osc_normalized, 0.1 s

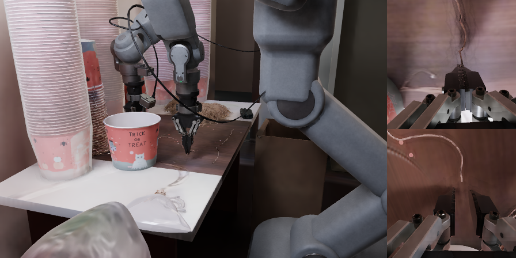R 497 -16 26, 0 0 -100, 21 98 0, 18. L 268 113 32, 0 0 -100, -100 0 0, 0. Camera -46 1098 428, 27 -91 -30, -96 -29 0

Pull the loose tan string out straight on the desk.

[-0.016, 0.005, -0.007, 0.005, 0.001, 0.013, 0.63, 0.000, 0.000, 0.000, 0.000, 0.000, 0.000, 1.00]
